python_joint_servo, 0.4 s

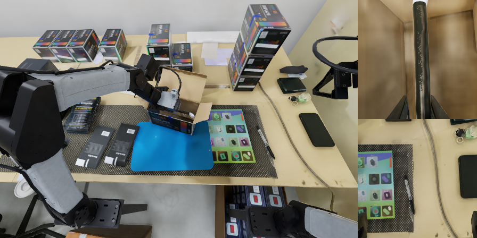R joints -13 78 98 -84 -6 -12, 274 -354 303, 45 0 -89, 1 -100 0, 98. L joints -23 116 83 -38 29 85, 378 59 69, 8 -55 -83, -91 30 -29, 19. Camera 35 -4 563, 51 5 -86, 4 -100 -3
right.servo_j([-0.225, 1.353, 1.709, -1.470, -0.105, -0.216])
right.gripper.move(0.098)
left.servo_j([-0.408, 2.020, 1.455, -0.672, 0.500, 1.477])
left.gripper.move(0.019)

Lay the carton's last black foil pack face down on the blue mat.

left.servo_j([-0.402, 2.012, 1.484, -0.646, 0.491, 1.485])
